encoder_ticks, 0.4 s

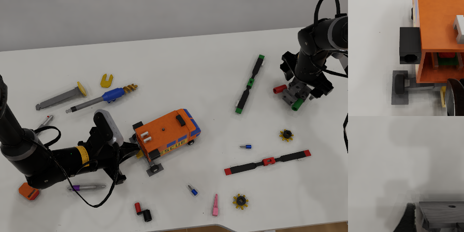R joints -2 146 -95 -22 35 75, 473 -374 48, 13 -23 -97, -86 -51 0, 74. L joints -13 145 -50 51 -57 5, 335 85 51, 33 -75 -57, -92 -40 0, 3. Camera 19 24 718, 51 -6 -86, -11 -99 0
2026,3704,963,1793,2451,2902,74,1905,3697,1480,2632,1396,2101,3

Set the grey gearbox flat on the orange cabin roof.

2025,3707,957,1794,2454,2906,47,1905,3697,1480,2632,1396,2101,2
